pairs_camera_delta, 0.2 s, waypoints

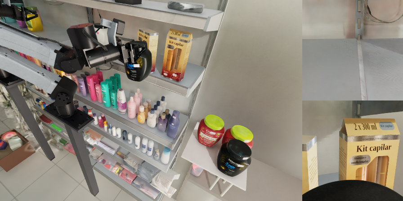R -53 -210 560, 80 -42 42, 59 48 -65, 84. L -682 -488 839, 48 -34 81, 86 36 -36, 98. Camera 600, 8 -79 -60

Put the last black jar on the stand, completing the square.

R: position x=+32 y=+50 z=+13 rotation rx=-0.3 ry=-6.1 rz=+5.5 grip=-15 | L: position x=+0 y=+0 z=+0 grip=+1
